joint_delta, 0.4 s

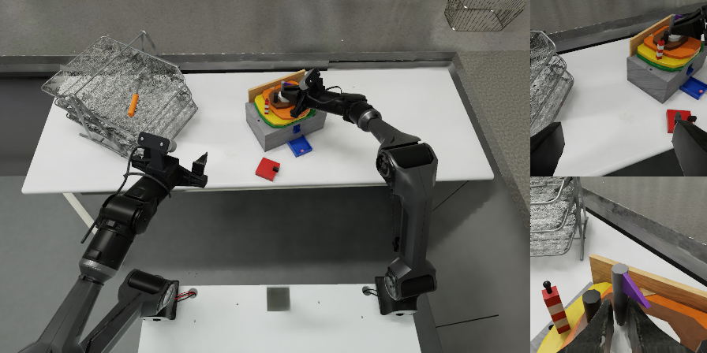R joints 12 127 -95 -84 -43 66, 544 -41 174, 54 79 -29, 82 -57 0, 9. L joints -18 45 -41 0 29 0, 252 206 293, 84 -27 -46, -32 -95 -3, 83. Camera -141 47 895, 49 -2 -87, -3 -100 1

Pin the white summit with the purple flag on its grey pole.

R500504501502500499491 L500500500500500500501
